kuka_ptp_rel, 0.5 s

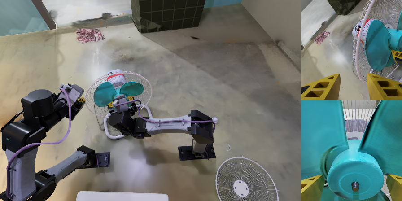R joints 78 99 74 1 63 21, 234 96 389, 96 22 -19, 24 -97 3, 79. L joints -26 51 96 -76 -8 24, 182 248 543, 82 -25 -51, -49 -77 -42, 34. Camera -165 -34 1088, 49 -3 -87, -7 -100 -1

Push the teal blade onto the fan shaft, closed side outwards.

R: PTP_REL {A1 6.45, A2 -2.67, A3 0.61, A4 -10.87, A5 5.68, A6 8.26}
R: GRIP(79.6)
L: GRIP(34.1)
